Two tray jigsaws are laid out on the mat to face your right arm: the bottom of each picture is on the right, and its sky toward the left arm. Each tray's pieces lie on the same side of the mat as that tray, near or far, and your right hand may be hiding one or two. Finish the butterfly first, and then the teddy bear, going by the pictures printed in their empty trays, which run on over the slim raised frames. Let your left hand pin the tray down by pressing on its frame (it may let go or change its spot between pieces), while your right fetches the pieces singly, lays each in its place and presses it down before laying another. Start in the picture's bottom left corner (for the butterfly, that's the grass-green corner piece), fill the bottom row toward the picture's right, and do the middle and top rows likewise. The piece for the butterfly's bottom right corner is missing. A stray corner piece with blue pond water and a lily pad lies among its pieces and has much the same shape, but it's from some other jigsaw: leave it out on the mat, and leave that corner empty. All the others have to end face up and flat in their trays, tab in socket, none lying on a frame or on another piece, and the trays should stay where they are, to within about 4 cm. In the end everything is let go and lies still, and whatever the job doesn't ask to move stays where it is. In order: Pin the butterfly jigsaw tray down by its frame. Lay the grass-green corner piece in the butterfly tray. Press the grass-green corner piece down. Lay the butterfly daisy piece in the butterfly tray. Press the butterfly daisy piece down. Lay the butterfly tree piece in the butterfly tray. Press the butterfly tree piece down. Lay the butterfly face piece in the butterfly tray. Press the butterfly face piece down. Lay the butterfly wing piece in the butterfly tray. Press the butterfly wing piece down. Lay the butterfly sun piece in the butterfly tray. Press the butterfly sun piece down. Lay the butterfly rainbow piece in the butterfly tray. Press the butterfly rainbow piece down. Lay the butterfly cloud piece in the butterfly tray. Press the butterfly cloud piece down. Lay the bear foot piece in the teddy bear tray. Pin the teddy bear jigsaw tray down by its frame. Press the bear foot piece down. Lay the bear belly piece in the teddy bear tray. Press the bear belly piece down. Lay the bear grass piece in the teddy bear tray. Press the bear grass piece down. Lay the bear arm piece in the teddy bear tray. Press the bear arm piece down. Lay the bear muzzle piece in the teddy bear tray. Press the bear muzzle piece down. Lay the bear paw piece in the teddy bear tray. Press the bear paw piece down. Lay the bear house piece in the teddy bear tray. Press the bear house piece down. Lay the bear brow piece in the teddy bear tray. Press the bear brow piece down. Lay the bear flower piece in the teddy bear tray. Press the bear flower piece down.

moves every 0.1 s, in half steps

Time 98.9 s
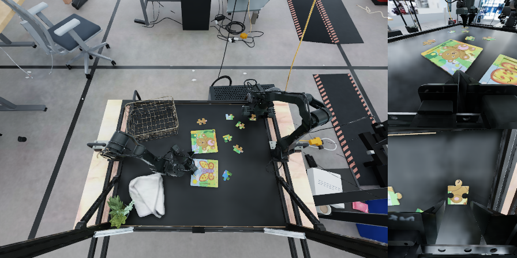C566 R592728370500600501600501490051 L497727316568538563568500427000

R500518498
R500512498500500500484
R500504500500500500484
R500500500500500500490
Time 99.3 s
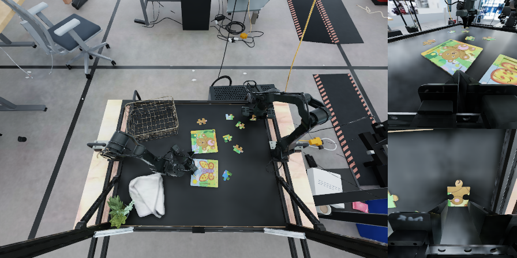C566 R592730369500600502599500489040 L497727316568538563568500427000

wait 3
R500500500500500500506
hold
R500482500
R500464500
R500474500
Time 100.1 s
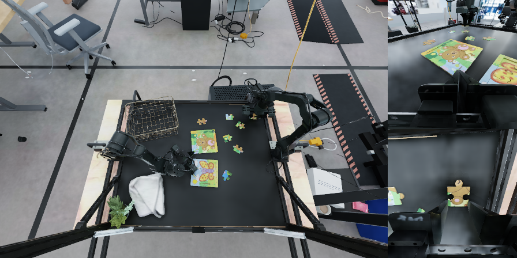C566 R592726369500600501599501489040 L497727316568538563568500427000

R500492500
hold
hold
hold
R482492488
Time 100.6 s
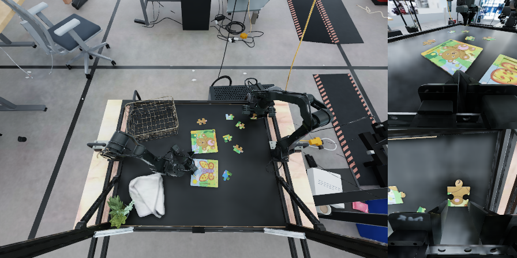C566 R591726369500600501599501490040 L497727316568538563568500427000

R463486474
R428486454500496500500
R404488441
R393490432500494502500
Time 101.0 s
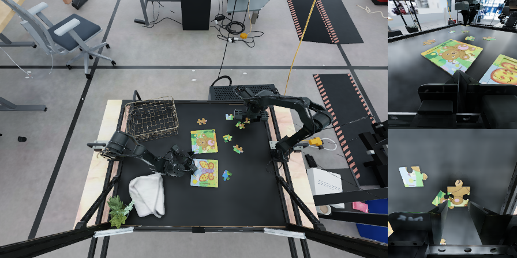C566 R579723361500600501600500492040 L497727316568538563568500427000

R393492432
R393496432498496500500
R391498432498496502500
R393500432500494502500
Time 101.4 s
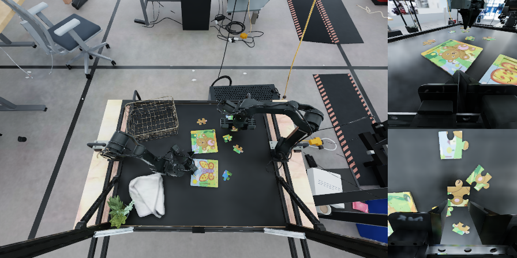C566 R555723346499600501600501495040 L497727316568538563568500427000

R393500432
R393502432500496500500
R395502434498494500500
R393504432500494500500
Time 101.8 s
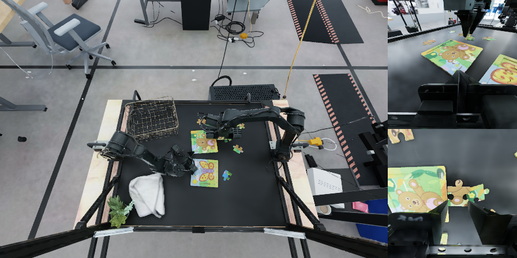C566 R536723334499600501600501498040 L497727316568538563568500427000

R393506432500496500500
R404508439500496500500
R417510445
R443512464498496500500
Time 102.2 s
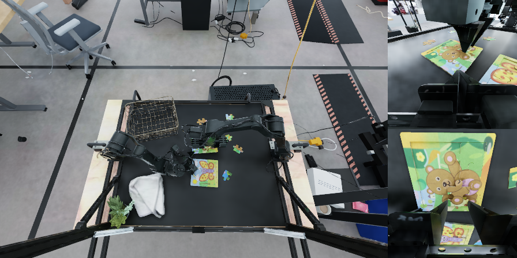C566 R516726321500600501600500502040 L497727316568538563568500427000

R463512476
R483512490
R494508497
R500504502
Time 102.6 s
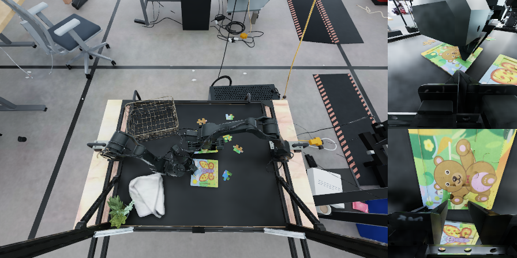C566 R512728319500600500600500503040 L497727316568538563568500427000

hold
hold
hold
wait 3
R500498500500500500514
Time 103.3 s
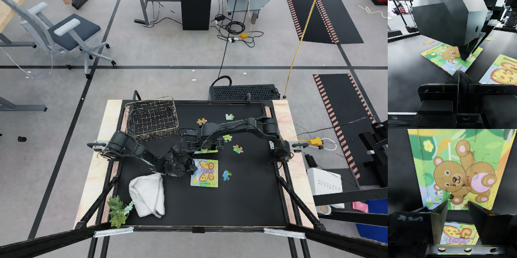C566 R512728319500600500600500503042 L497727316568538563568500427000

R500498500500500500506
R500496500
R500492500
R499494508500500500475
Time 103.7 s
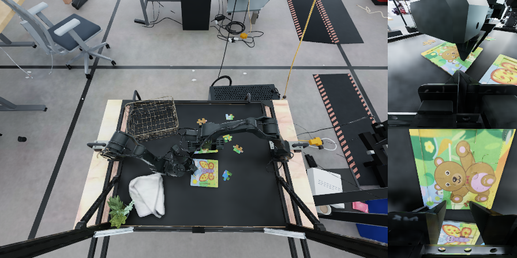C566 R512727319500600500600500503042 L497727316568538563568500427000

R500496516500500500476
R498502518500500502470
R498508514502500500482
R501512508502500500491
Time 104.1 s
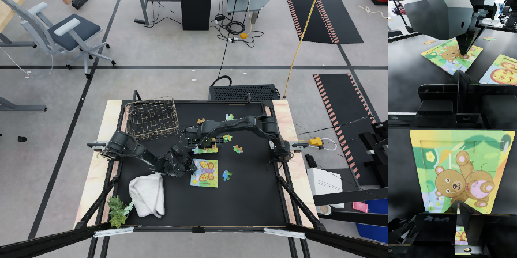C566 R512728322499600501600501502004 L497727316568538563568500427000

R504514502
R506510499
R504504500
R504504500
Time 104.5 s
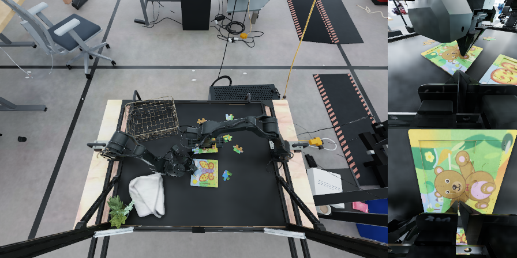C566 R512728322498600501600502502003 L497727316568538563568500427000

R502504500
R502504500
R504504500
R504504500
R504504500
R502496500
R500490500
R498482514498516498508
R495474529498534500508
R493474563498562500523
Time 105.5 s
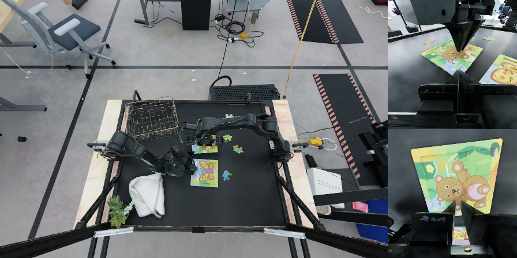C566 R511725326499600500599501487014 L497727316568538563568500427000

R488478586498582500518
R486484602498590500528
R488490602498588500519
R488496600498588500517
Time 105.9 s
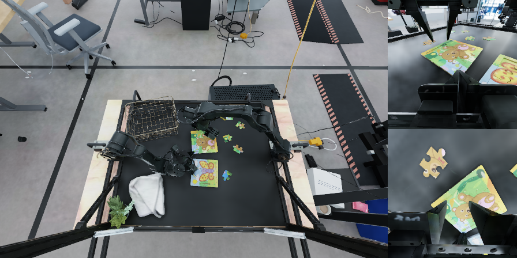C566 R508722346500600500574501432046 L497727316568538563568500427000

R486500600498590500508
R489506590498580500500
R489512580498572500500
R494518551498550500500
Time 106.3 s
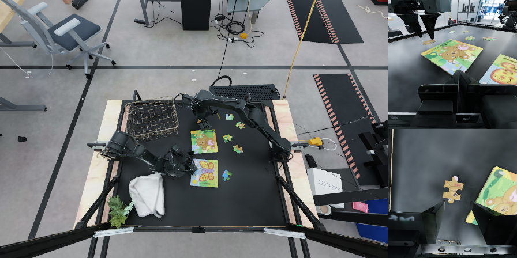C566 R506724364501600500528500404051 L497727316568538563568500427000

R495520529500534500500
R499512510500514500500
R500504504
hold
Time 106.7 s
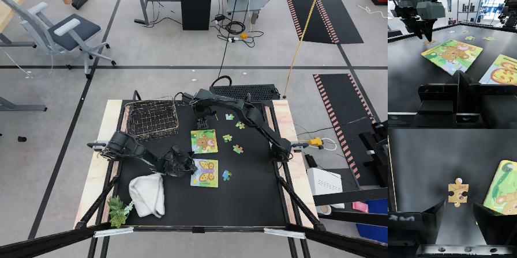C566 R505726366501600500518500402051 L497727316568538563568500427000

hold
hold
R502506498500502500500
R502514498
R504518500
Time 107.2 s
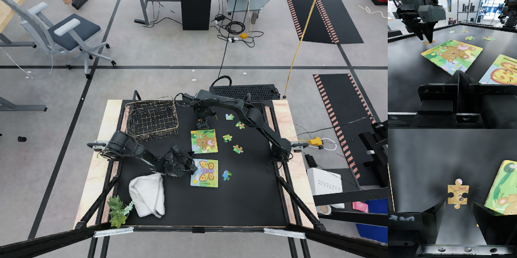C566 R506728366501600500518500402051 L497727316568538563568500427000

R502518500
R500510502500502500485
R500504500500502500485
R500500500500500500490
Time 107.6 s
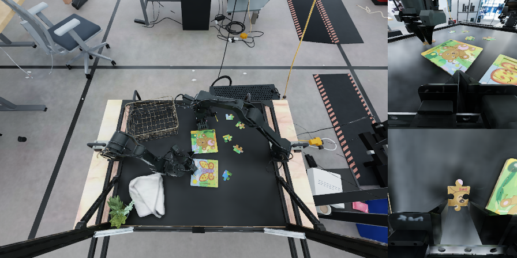C566 R506730366500600500517500401040 L497727316568538563568500427000

hold
R500484500
R500466500
R500472500500500500507
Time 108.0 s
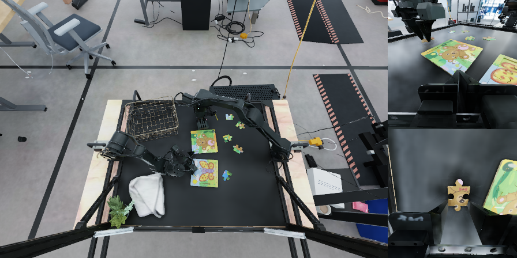C566 R505727366500600500517500401040 L497727316568538563568500427000

R500490500
hold
hold
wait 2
R501490476500504500500
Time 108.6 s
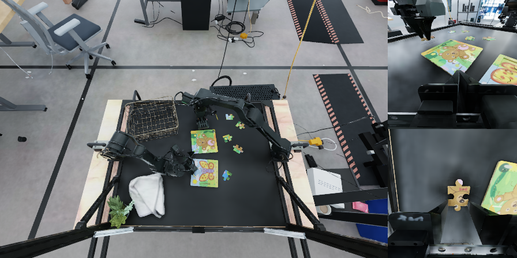C566 R506725366501600500517500401040 L497727316568538563568500427000

R502482453500506500500
R503488407498512500500
R505496376498516500500
R507512374498516500500
